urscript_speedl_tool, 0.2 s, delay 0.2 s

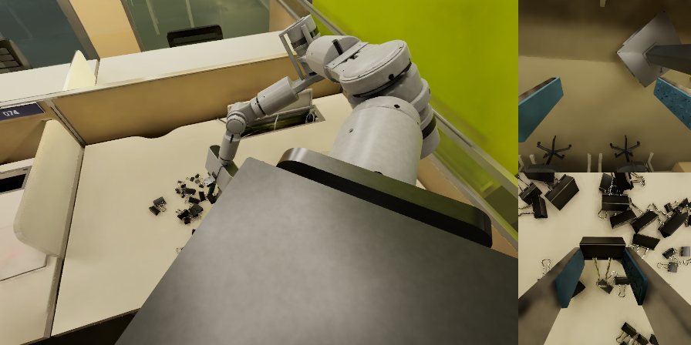R -178 777 484, -33 93 -18, -57 -4 82, 39. L -557 461 -242, 5 100 3, 93 -6 36, 94. Base. Head -63 52. Camera 861, -1 80 61, 100 2 0

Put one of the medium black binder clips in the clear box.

speedl(in_tool([-0.344, -0.081, -0.120, -0.07, -0.50, -0.57]), a=5) # right
rq_move(181) # right
speedl(in_tool([0.000, 0.000, 0.000, 0.00, 0.00, 0.00]), a=5) # left
rq_move(0) # left
set_base([0.000, 0.000, 0.01])
set_head([0.00, 0.00])
